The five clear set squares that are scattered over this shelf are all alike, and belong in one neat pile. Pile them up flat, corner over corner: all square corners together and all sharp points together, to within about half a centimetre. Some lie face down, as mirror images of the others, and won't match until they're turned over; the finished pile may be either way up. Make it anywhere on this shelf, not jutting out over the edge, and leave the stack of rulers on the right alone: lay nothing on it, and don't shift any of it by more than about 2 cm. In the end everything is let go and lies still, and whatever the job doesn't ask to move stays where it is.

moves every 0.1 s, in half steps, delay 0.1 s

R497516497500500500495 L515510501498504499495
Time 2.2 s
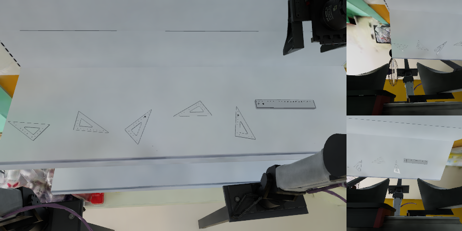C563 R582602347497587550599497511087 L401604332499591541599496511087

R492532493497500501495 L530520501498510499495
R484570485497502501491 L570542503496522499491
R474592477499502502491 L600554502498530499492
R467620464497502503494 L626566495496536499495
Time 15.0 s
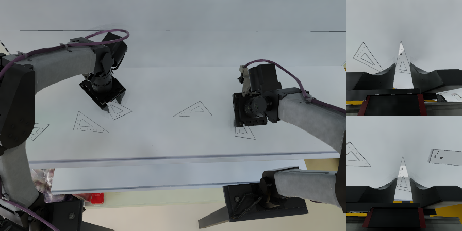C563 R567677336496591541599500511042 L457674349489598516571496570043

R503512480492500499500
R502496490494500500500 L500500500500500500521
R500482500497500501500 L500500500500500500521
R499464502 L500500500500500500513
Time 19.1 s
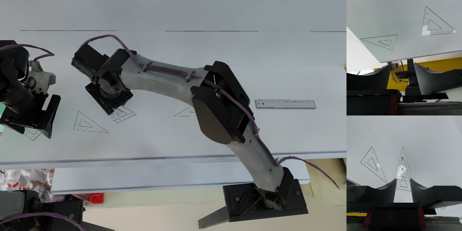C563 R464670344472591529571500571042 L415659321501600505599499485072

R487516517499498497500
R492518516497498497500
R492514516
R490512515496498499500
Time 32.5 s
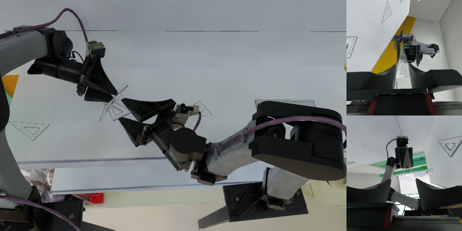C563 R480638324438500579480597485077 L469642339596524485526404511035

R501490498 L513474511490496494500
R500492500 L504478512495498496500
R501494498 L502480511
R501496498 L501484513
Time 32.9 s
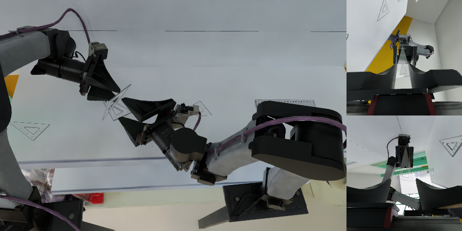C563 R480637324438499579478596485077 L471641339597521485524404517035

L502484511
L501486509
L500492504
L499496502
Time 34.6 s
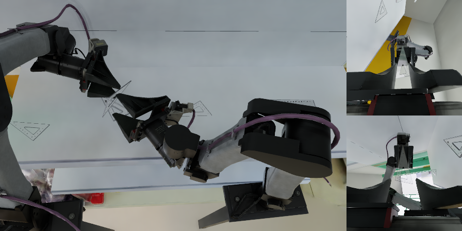C563 R476636326439497579476596486077 L471639340597520485522404517035

R480498518
R481498516
R484498515
R484498513499500502495
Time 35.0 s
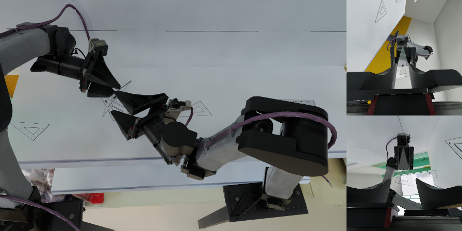C563 R475636328440497580476596486077 L471639340597520485522404517035

R485500511500500500495
R486498509500500500493
R488496510
R488496510
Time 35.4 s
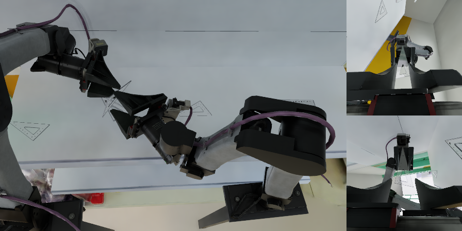C563 R474636328440497580476596485071 L471639340597520485522404517035

R491498507
R495500502
hold
R497500501500500500495
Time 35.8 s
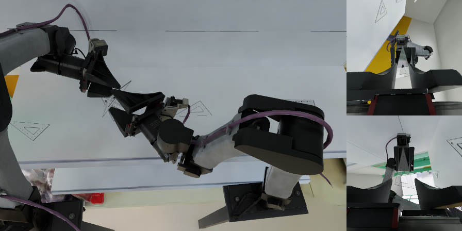C563 R473635329440497580476596486070 L471639340597520485522404517035

R499500502500500500495
R500500500500500500491
R500500500500500500491
R500500500500500500491
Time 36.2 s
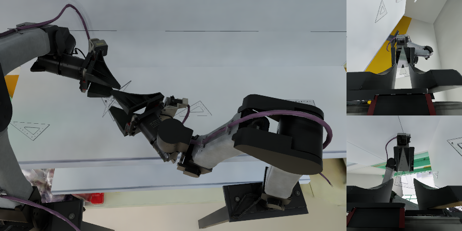C563 R473636329439497580476596486060 L471639340597520485522404517035

R500500500500500500491
R502498501499500502491
R502498501499500502491
R502498501499502502495
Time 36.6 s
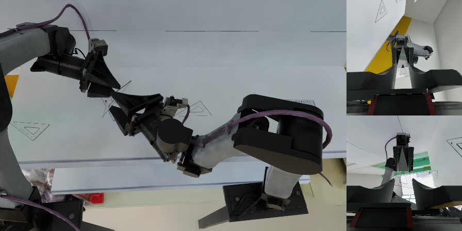C563 R472636329439497579476596485054 L471639340597520485522404517035

R502498501500500500495
R502498501500500500495
R500498500500500500506
hold
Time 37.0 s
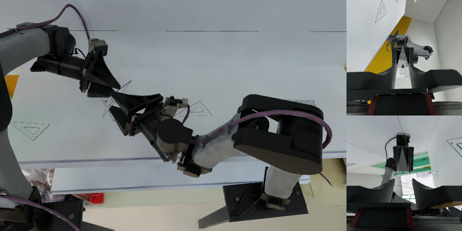C563 R472636329439497579476596485054 L471639340597520485522404517035

hold
L500500500500500500514
L500500500500500500513
L500500500500500500508
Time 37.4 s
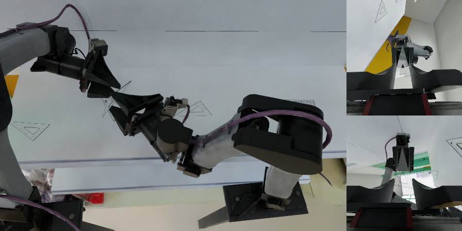C563 R472636329439497579476596485054 L471639340597520485522404517043

hold
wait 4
L489498502
L480494503
R500502494503498493500 L465502508505494504500
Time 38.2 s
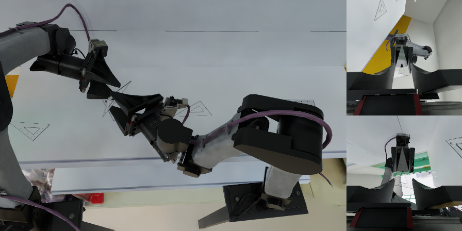C563 R472636329439497579476596485054 L471638340597520484523405520048

R498508489506496485500 L452508514510490508500
R486520491512492462500 L426532504499482532500
R476532495518490441500 L406554488490480554500
R470532501526484426500 L389572470478472575527
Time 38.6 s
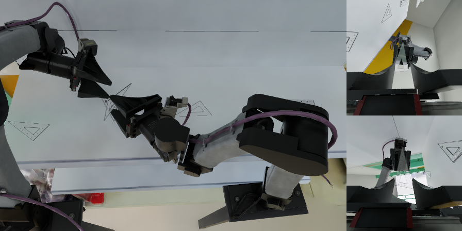C563 R472641329438507578492599485054 L463641342596527490528407522048

R467528509530478422500 L382580466471466587527
R472530513531472418500 L377584464467458592515
R474534512532466416500 L372586466464452595500
R479532509530460417500 L363582467464444593500
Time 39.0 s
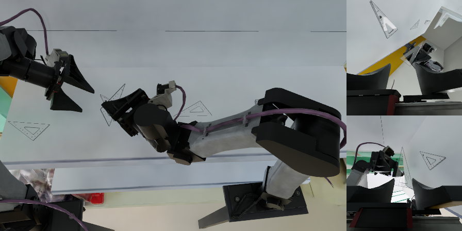C563 R468650331439530573539592495054 L444651338579561501556427538074

R483532511527456418500 L358578469467438592500
R489536511523452419500 L352568467472430590500
R494546510520448415500 L348558465475426587500
R501556509515442416500 L345546462480422585500
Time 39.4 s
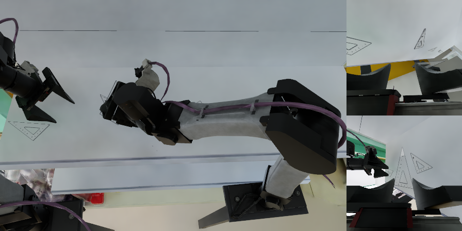C563 R467654333444552564576564514054 L423661334544589509566461564074

R503554510510438418500 L342540461483420583500
R506544511506432423500 L355532459486426576500
R506538513501428425500 L370524459489434567500
R503536514495424430500 L401520462493450553500
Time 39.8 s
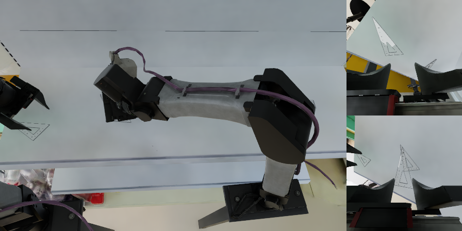C563 R470660335458576549589524538054 L403665330506599512548486587074

R500538517491422434500 L427516468496462539500
R489546524491438456500 L454510474496476526500
R477554527495454474500 L470502478497484518500
R481548521497472486500 L479498481499490515500
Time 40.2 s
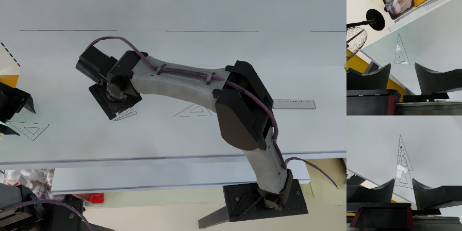C563 R469664339472590532576500565054 L395667327489599509535495593074

R488540510497484490500 L481498482500492511500
R494528504498490495500 L483498483500492511500
R495522502499494497500 L485498484500492511500
R497522501 L487498489501494509500
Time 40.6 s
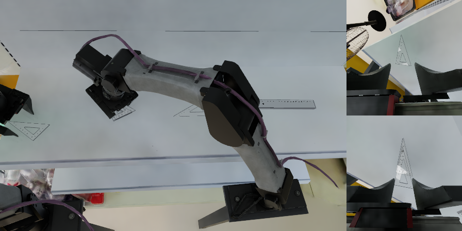C563 R468667341473592530571498571054 L394667326486599509533496594074

R498522499 L490498494500496504500
R496522499 L495500496
R496522499
R498522499
